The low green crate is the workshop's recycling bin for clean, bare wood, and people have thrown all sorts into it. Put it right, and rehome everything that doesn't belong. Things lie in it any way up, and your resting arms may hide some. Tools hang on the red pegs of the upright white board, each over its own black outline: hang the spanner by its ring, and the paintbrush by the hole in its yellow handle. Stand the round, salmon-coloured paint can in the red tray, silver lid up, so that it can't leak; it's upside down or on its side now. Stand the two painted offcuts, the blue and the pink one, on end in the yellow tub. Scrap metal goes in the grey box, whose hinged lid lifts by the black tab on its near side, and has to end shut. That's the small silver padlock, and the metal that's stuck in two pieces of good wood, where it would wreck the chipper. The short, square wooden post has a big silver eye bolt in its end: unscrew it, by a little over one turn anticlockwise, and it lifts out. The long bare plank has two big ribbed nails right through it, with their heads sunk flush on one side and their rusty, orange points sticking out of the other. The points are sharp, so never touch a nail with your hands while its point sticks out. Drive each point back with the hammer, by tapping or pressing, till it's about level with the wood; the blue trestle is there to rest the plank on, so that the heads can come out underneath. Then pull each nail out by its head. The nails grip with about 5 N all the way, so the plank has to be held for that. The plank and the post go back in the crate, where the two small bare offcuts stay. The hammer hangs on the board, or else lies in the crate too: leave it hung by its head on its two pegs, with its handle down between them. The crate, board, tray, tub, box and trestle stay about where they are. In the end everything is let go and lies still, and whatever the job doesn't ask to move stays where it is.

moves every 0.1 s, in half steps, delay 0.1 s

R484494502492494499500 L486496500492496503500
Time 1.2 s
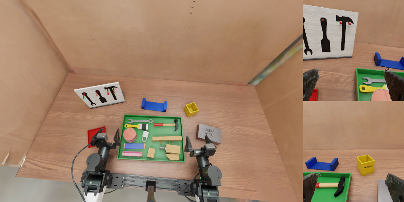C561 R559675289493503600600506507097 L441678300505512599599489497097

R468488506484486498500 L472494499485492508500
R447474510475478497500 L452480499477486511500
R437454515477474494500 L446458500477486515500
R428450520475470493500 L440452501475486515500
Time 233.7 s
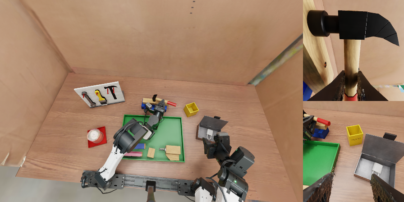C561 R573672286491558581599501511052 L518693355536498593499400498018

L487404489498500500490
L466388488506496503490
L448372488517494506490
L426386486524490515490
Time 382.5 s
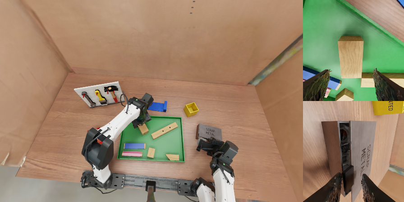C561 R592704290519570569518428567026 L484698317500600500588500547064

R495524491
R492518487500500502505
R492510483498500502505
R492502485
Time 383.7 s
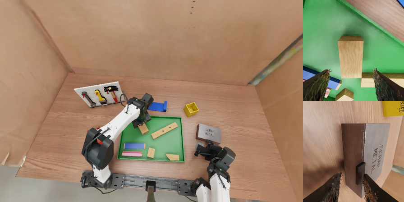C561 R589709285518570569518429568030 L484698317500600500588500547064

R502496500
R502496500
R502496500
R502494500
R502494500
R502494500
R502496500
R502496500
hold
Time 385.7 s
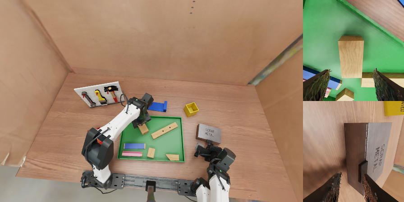C561 R589710282518572567520430569030 L484698316500600500589501546064

R494426487510498501500 L512500464497548506500
R498418500517504508506 L510500463497554506495
R499422508520510514506 L506500463497558506495
R500432516521518526507 L504502459495560509495
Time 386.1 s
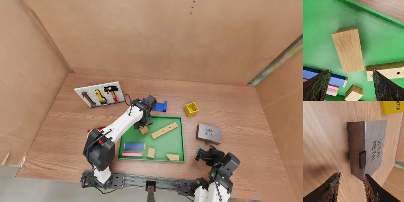C561 R588703277518572567524430567034 L487698312497600499597503526062

R498438518522524534505 L501504458495560509500
R498440520523528540506 L502506460495560509500
R496440519521532544500 L502504460493560509500
R496440519521532546506 L500504460493560509500
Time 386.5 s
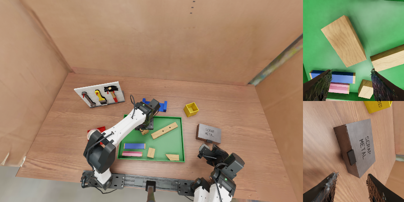C561 R587697278516569570542431558042 L489698307493600498600507498058

R498440518521532548505 L500504460493560507500
R496442519521532548506 L500504460493560507494
R494444517520532550500 L498504460493560507494
R494446517520532550506 L498504460493562509495
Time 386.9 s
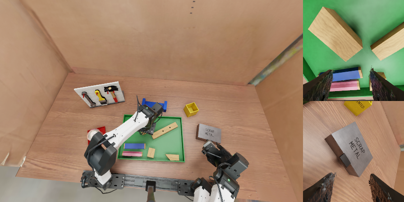C561 R587691279514567573564438544049 L491698302490599498595509469054

R496444517520532550505 L496504460491560509500
R494444515518532550506 L498504460491560509500
R494444515518532550500 L496504462491560507500
R494444515518530550500 L496504462491560507495
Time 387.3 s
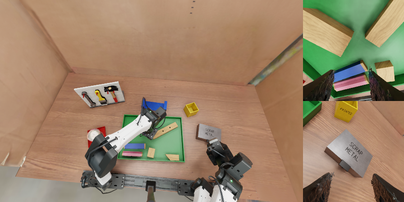C561 R586685280512564576583452528057 L492698297485599498582511444051

R493444513518530552500 L494502462491560509495
R491444513518530552500 L494502462491560509500
R491442513518530552500 L494504462489560509500
R491444511516528551500 L492504463489560507500
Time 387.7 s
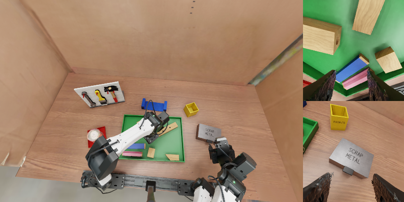C561 R585680281509562578595471512057 L492699292482598499562511422047

R491444511516528551500 L492504463489560507500
R495450511515524543500 L490502463489560507500
R497454510514520535500 L490502465487560509500
R497464508511512525500 L490502465487558509500
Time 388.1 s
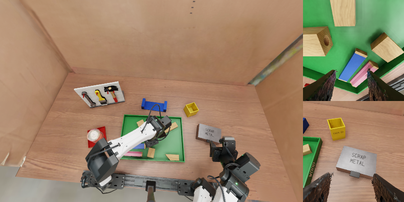C561 R584675281508559580600491497057 L492699287478598501537509408047

R497472508508506515500 L490506465487558509500
R497476508505502509500 L491516471491552507500
R497476508505500506500 L491524477492544505500
R499476508505500506500 L492522485494532503500
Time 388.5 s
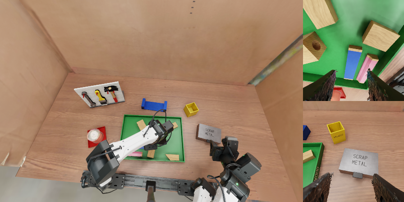C561 R584674282507558581600498492057 L492700283475597502512505401047

R497476508 L491520489494520501500
R497476506 L489518491496512500500
R497476506 L487520489496508500500
R497476508 L485520492496506502500
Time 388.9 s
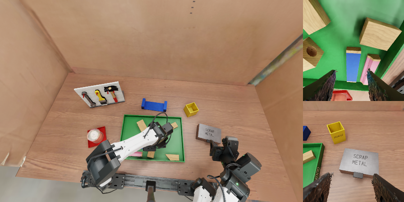C561 R584674282507558581600499492057 L491703282474597503502504400047

R499476508 L485518492
R497478508 L489514495
R495478507 L493512495
R495478507 L495510494
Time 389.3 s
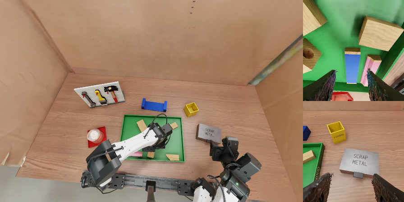C561 R584674282507558581600500492057 L490704282474596503501503400047

R497478506 L493510495
R497478506 L493510495
R495478507 L493510495
R495478507 L493510495
R497478506 L493510495
R497478506 L493508495
R497478506 L495504494
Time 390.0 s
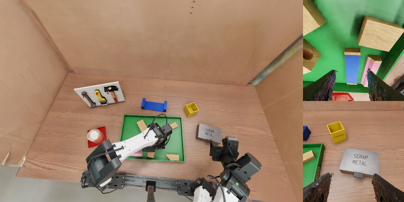C561 R584674282507558581600500492057 L490705281474596503500503400047

R495478507 L498502496
R495478507
R495478507
R497478506
R497478506
R497478506
R497478506
R497478506
R495478507
R495478507
R495478507
R497478506
R497478506
R497478506
R495478507
R495478507
R497478506
R497478506 L498518502498498502500
R497478506 L494538503
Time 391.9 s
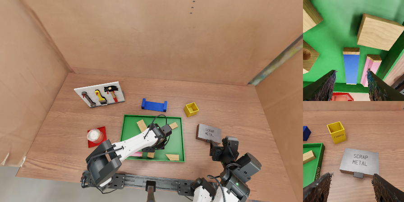C561 R584674282507558581600500491057 L489705281473596503499503400047

R497478506 L488552501
R495478507 L482556498496500504500
R495478507 L483546496495500507500
R497478506 L483542496495500507500
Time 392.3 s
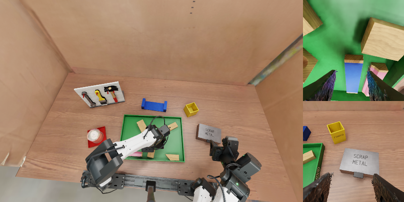C561 R584674282507558581600500491057 L489711282476597504501504400047

R497478506 L487540495495500507500
R497478506 L485538496495502507500
R495478507 L487534495495502507500
R495478507 L487530493493502509500
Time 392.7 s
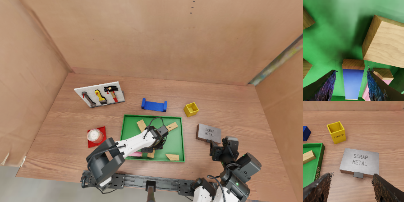C561 R584674282507558581600500491057 L488715282476597504501504400047

R497478506 L485530494493500509500
R497478506 L485528492493500509500
R495478507 L489520495495502507500
R495478507 L498510498496502504500
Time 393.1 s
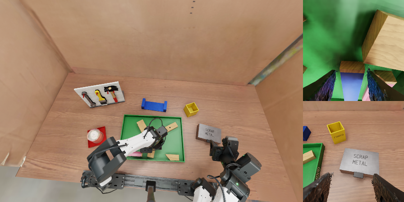C561 R584674282507558581600500491057 L486717282475597503501503400047

R497478506 L500510498
R497478506 L498510498
R497478506 L498510498
R497478506 L498510498
R495478507 L498510498
R495478507 L498510498
R497478506 L498510498
R497478506 L500508500
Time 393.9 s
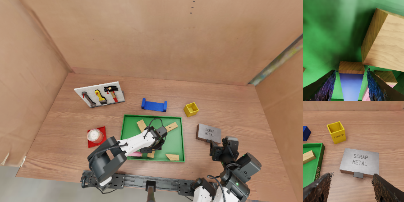C561 R584674282507558581600500491057 L486718281474597502501503400047

R495478507
R495478507
R497478506 L504498502
R497480506 L504498502
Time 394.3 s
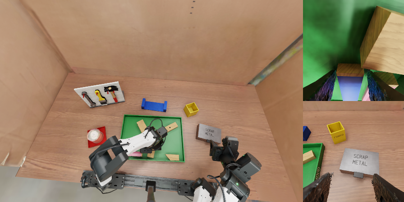C561 R584674282507558581600500491057 L486719281473596502500502400047

R497478506 L504498504
R497478506 L504498504
R497478506 L504498504
R495478507 L504498504
R495478507 L504498504
R495478507 L504498504
R497478506 L504498504
R497478506 L504498504
R497478506 L504498502
R497478506
R497478506
R495478507
R495480507
R497478506 L500500500500500500460
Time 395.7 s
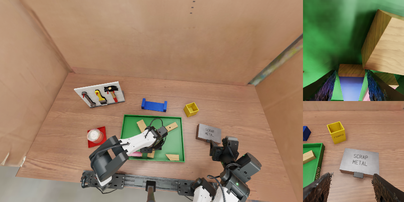C561 R584674282507558581600500491057 L486719282474596502500502400047

R497478506 L500500500500500500460
R495478507 L500500500500500500467
R495478507 L500500500500500500467
R497478506 L500500500500500500467
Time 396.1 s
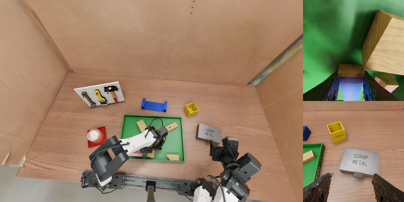C561 R584674282507558581600500491057 L486719282474596502500502400033

R497478506
R497478506
R497478506
R495478507
R495478507
R497478506
R497478506
R495478507
R495478507
R497478506
R497478506
R497478506
R497478506
R497480506
R495478507
R495478507
R497478506
R497478506
R497478506
R497478506
R495478507
R495478507
R495478507
R497478506
R497478506
R497478506 L502470502502500498490
R497478506 L504440502
R497478506 L506416501503500494490
R495478507 L510400503505498487490
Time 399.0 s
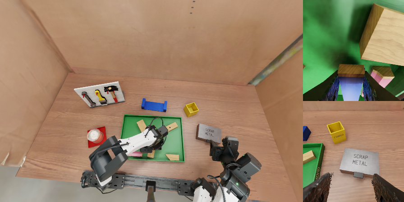C561 R584674282507558581600500491058 L486715281471596500500500400033

R495478507 L516402502508496481490
R497482506 L520412502508492477490
R498482504 L533430506510486467490
R496482504 L544440513513482458490
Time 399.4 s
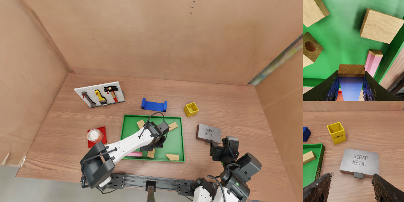C561 R584673282507558581600500491058 L488701282479598504501504400033

R497482506 L548438515513480452490
R497482506 L552432514512478448490
R498482504 L552426514510478449490
R498482504 L554424514510480449490
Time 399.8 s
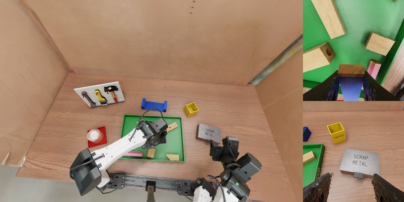C561 R584673282507558581600500491058 L495693286500599511511510401033

R497482506 L556422518508480449490
R497482506 L559418520508482449490
R498482504 L565416527508484447490
R498484504 L570416532506486447490
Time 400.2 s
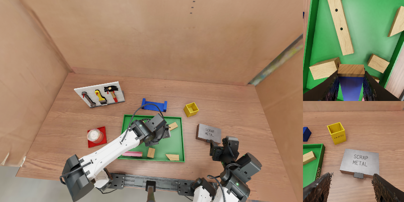C561 R584673282507558581600500491058 L504682291524595519522513403033

R498482504 L577416540504488449490
R497482506 L583418545502488449490
R497482506 L581430543501492456490
R496484504 L571448538498494464490
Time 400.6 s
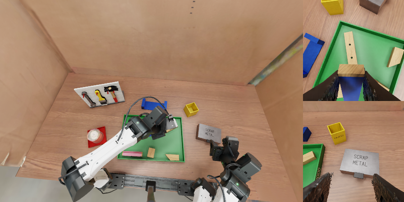C561 R584673282507558581600500491058 L517669299547584527532513406033

R498482504 L564456535498496468490
R498482504 L565454539498496468490
R498482504 L567452541498498468490
R497484506 L565454541499498470490
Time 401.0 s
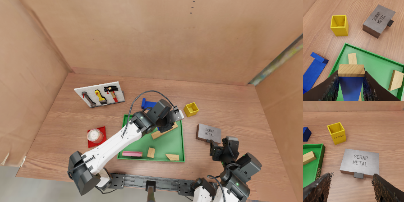C561 R584673282507558581600500491058 L528663307559575531536510407033

R497484506 L565460541501500470490
R498484504 L567460543501500470490
R498484504 L565464545499500472490
R498484504 L566468547499502472490
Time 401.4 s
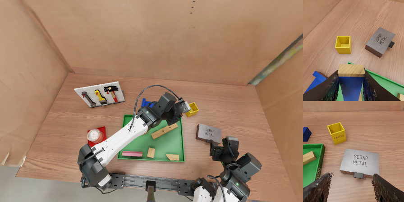C561 R584673282507558581600500491058 L539657316569564533538508408033

R497484506 L566470547501502472490
R497484506 L565472545501504472490
R498484504 L565476545499504472490
R498484504 L566480547499506472490
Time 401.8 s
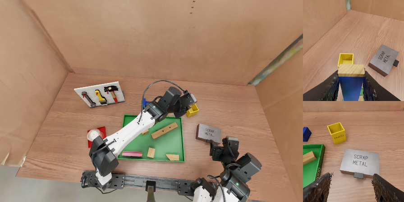C561 R584673282507558581600500491058 L550654325578552535538506408033

R498484504 L564482547499506472490
R497484506 L566490547501506474490
R497484506 L566494547501508472490
R498484504 L561498544501508474490
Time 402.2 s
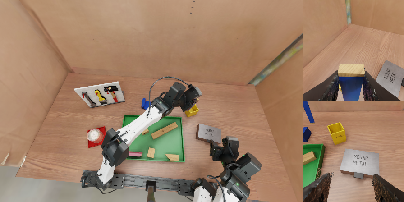C561 R584673282507558581600500491058 L561653335585539536537504407033

R498484504 L548508537500508478490
R498484504 L538512530500506482490
R497484506 L530510521498506484490
R497484506 L522504514498506486490
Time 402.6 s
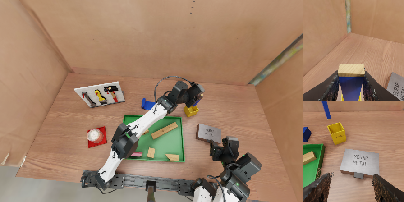C561 R584673282507558581600500491058 L569656342589529535536502407033

R498484504 L513506505497504490490
R498484504 L506506501495504494490
R498484504 L504508500
R496484504 L502514500
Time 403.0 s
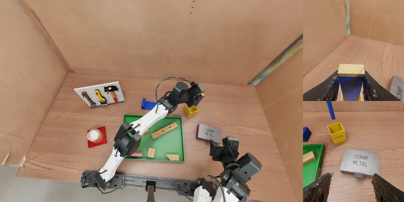C561 R584673282507558581600501491058 L571658344590527534535501406033

R497484506 L502518502496502498490
R497484506 L502522500
R498484504 L500522500
R498484504 L500520498
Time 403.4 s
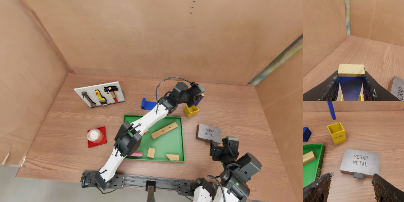C561 R584673282507558581600501491058 L571659344591526534535501406033

R498484504 L498516498496500500490
R498482504 L498516498
R498484504 L498516498
R496486504 L498518498
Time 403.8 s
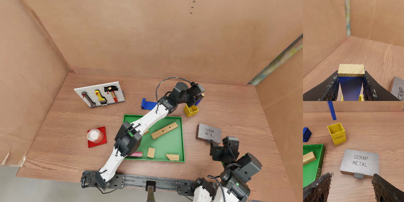C561 R584672282507557582600500491058 L571658344591525534535501406033

R496490504 L498518498
R498490504 L498518498
R498490504 L498518498
R498490504 L498514498
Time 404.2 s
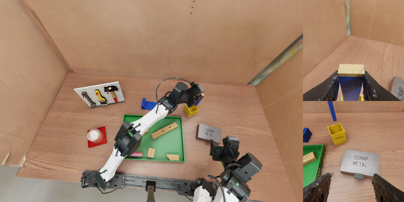C561 R584672282507557582600500492058 L571659344591526534535501406033

R498490504 L498508498
R498490504
R498490504
R498492502
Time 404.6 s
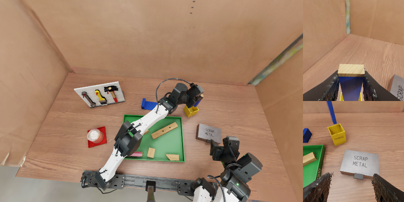C561 R584672282507557582600500491058 L571661344590527534535500406033

R498496502 L500496500
L500496500
L500496500
L500496498
L500496498
L500496498
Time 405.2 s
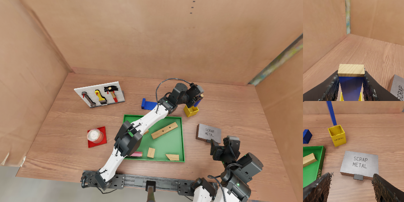C561 R584671282507556582600500491058 L571661344590527534535500406033

L500496498
L500496498
L500496498
hold
L500496498
L500496500
L500496500
L500496500
L504500496
L507506491502498500490
L505510489502496498490
L503510492502494498490
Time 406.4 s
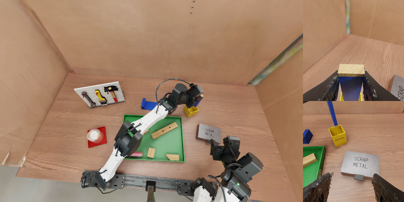C561 R584671282506556582600501492058 L571662344591526534535500406033

L502524496500492500490
L504536498500494502490
L506542497
L508546495
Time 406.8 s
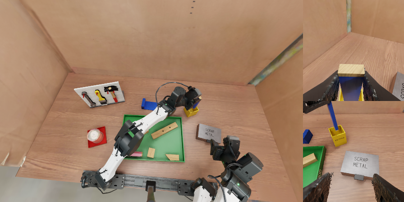C561 R584671282506556582600501492058 L571668344590525535536499407033

L510556497
L512570499496496504490
L517572506496496504490
L519570510498498504490
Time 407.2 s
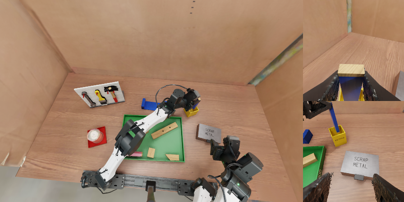C561 R584671282506556582600501492058 L571672345590524536537500407033

L519562510
L519546510
L517526512
L517510512
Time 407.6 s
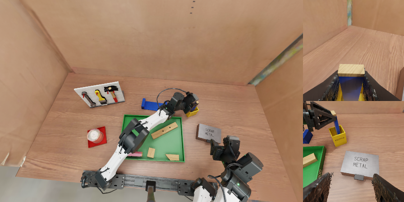C561 R584671282506556582600501492058 L572684346590527535537498407033

L515500510506496497490
L515500510
L515504510
L513508511502496500490
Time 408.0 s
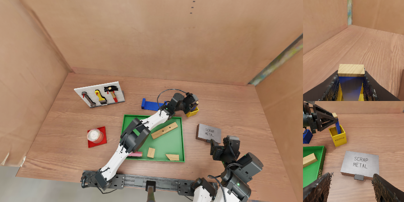C561 R584671282506556582600501492058 L573686346590526535537499407033

L509508509
L507504509502496502490
L507498509
L507498509
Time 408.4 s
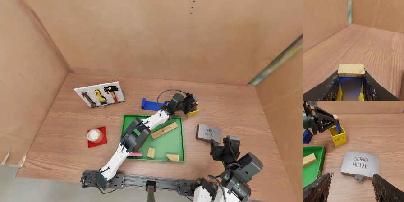C561 R584671282506556582600501492058 L573688346590527535537498407033

L507498509
L509498507
L509498507
L505500508
L505502506
L506502503
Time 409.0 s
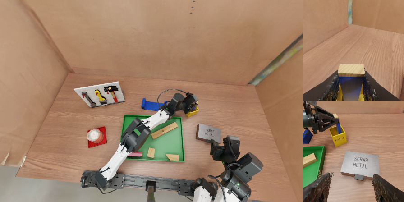C561 R584671282506556582600501492058 L573687347590527535537499407033

L506502503
L505502506
L505502506
L504502504
L504500502
L504500502
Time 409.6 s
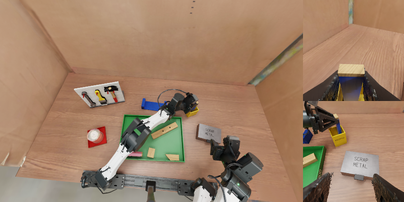C561 R584671282506556582600501492058 L573688347589527536538499407033

hold
L504498500
L504498500
L504498500
L504500500
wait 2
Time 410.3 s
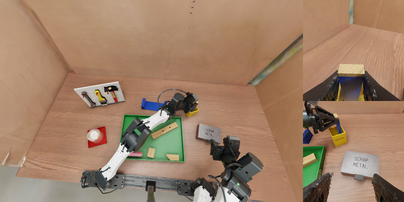C561 R584671282506556582600501492058 L573688348589527536538499408033

hold
L504500498
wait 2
L504500498500502500520
L504500498500502500520
L502500496500502500517
L500504496
